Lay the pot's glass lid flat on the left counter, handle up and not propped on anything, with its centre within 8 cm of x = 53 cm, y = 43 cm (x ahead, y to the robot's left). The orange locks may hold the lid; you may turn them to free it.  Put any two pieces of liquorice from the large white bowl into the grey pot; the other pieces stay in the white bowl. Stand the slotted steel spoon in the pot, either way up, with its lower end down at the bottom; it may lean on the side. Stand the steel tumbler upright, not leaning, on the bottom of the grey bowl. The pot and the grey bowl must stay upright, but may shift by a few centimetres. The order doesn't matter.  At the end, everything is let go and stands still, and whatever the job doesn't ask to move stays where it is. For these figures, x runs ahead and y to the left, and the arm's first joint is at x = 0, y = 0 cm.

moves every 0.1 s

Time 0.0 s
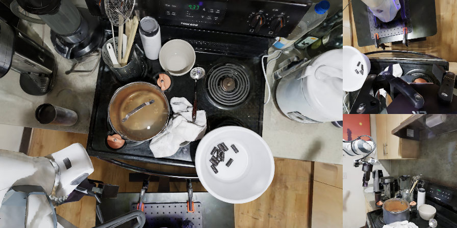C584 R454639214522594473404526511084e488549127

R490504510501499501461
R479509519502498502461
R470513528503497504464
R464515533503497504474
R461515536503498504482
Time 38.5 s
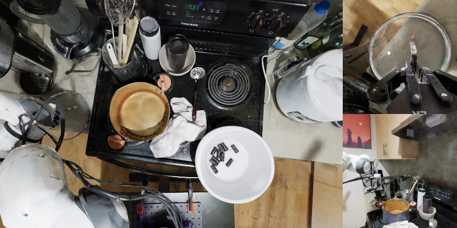C584 R379716272500600500443500582013e456594200

R501502499500500500514
R501502499500500500514
R501502499499500500514
R501500498499500499506
R499495498
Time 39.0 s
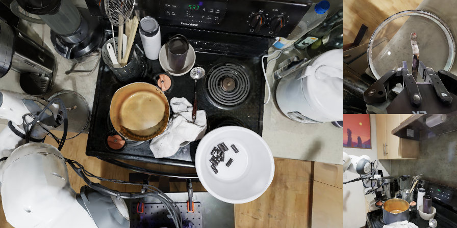C584 R380719272500600499444500583027e456595201

R498492499
R498492499
R498493498
R500494497
R501495497
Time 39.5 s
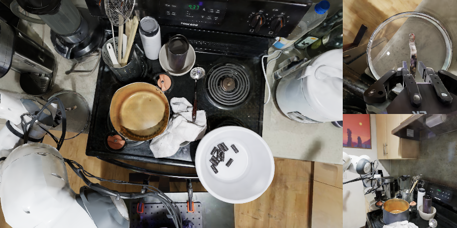C584 R379718273499600500444500583027e456594200

R502497497
R502484498500499500500
R501471499
R502449499500498500500
R504433497499497500500
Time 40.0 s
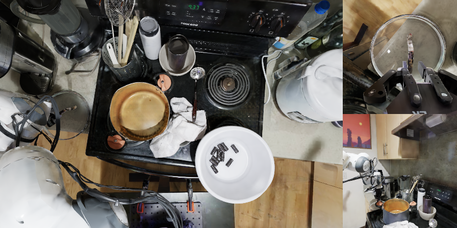C584 R378709273501600500443500582027e457590198

R511423495499496501500
R518421492499496501500
R531427488498495502500
R542434483498495501500
R549452480497495501500
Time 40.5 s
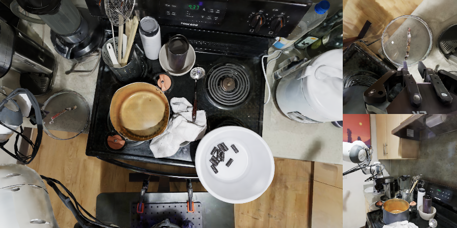C584 R385680273501600501439500580027e464575191

R551466478498496501500
R550476477498496502500
R538487480498497502500
R538492480499497502500
R539495481499497503500
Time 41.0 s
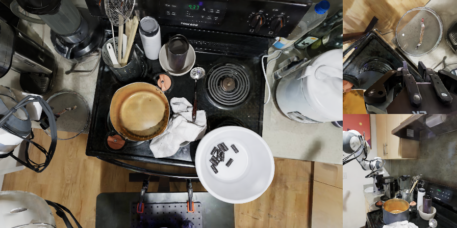C584 R401670268503600500437502577027e473564182

R544496481499497503500
R536496486500498504500
R538497486501498504500
R539499485501498504500
R543501484501497504500
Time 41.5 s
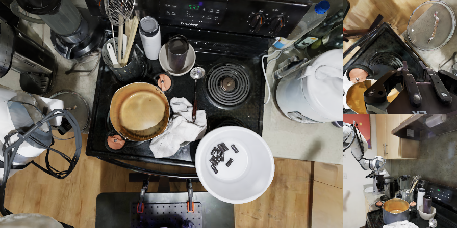C584 R415669263503600498435504576027e479558174

R535501487501498504500
R537501487502498504500
R539500487502498504500
R544501486502498504500
R536500489502498504500
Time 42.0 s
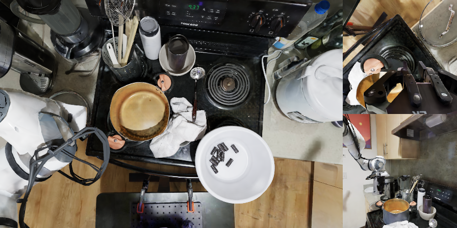C584 R429669259503600497433504574027e483554166

R538499489502498503500
R539499489502498503500
R544500488502498504500
R536500491503498504500
R538500491503498504500
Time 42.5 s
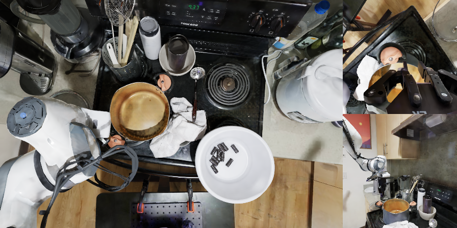C584 R444669255503600497432504573027e487551158

R539499490503498503500
R543499489503498503500
R535499492503499503500
R536499491503499504500
R538499491503498504500
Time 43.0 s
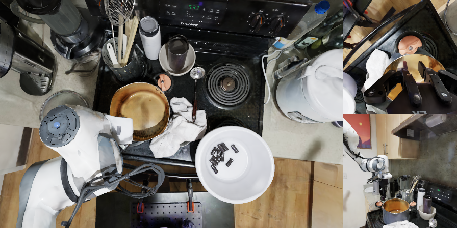C584 R458669250503600496431504572027e489549150

R543500490503498504500
R536499493504498503500
R536499492504498503500
R537499492504498503500
R542499490503498503500
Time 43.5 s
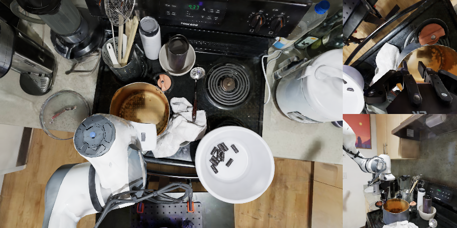C584 R473669246502600496429504570027e491548144

R535499493503498503500
R537499493504498503500
R538499493504498503500
R543500492504498503500
R535499494504498503500
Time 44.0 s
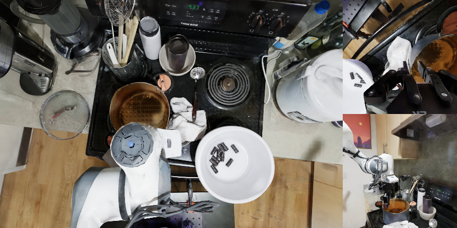C584 R487669242501600496428504569027e493548138

R537499494504498502500
R539499493504498502500
R544499492504497501500
R538500494504498501500
R540500494504498500500
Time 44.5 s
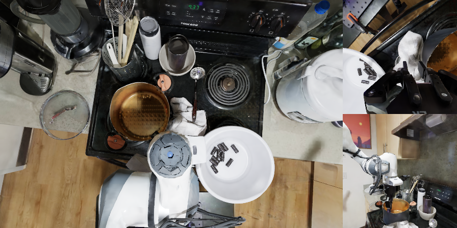C584 R501669238500600496427502568027e494548134

R542500494504497500500
R547499493504497500500
R540499495504497500500
R541499494504497500500
R543500493504497499500
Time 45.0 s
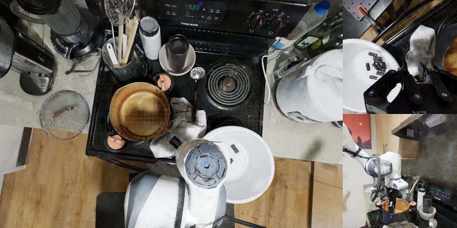C584 R514669234499600496426502567027e495548132

R548500492504497499500
R540500494503498499500
R541500494504497499500
R542500494503497499500
R548501493504497499500
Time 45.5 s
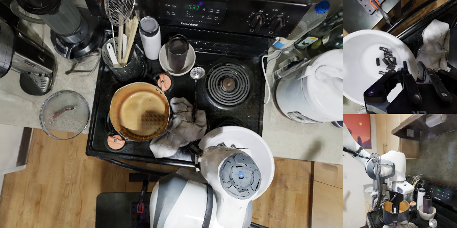C584 R528669230499600496424502565027e497548131

R541500495504497499500
R543503496503497499500
R544507496503497499500
R550510496503497499500
R543510499503498499500
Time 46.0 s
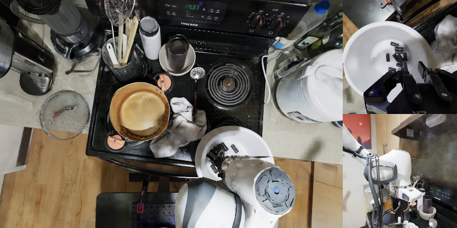C584 R542670225498600498423500564027e498548131

R543516499502498499500
R544522501502497498500
R548527500501497498500
R541524501501498498500
R538530502501498498500
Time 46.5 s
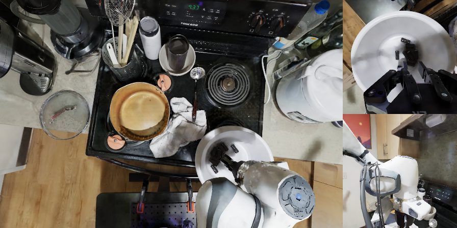C584 R553677222498600498422499562027e502548137

R534536504501498498500
R534543504501498498500
R528536504
R524539505
R520538507
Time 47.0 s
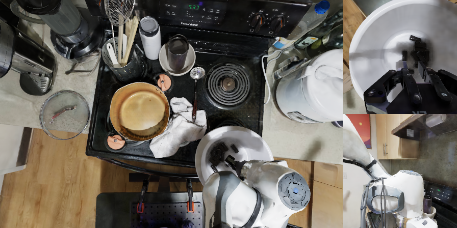C584 R559689220498600497421500561027e506549148

R518538507
R517535506
R516531506
R515525506
R514520507502500498500
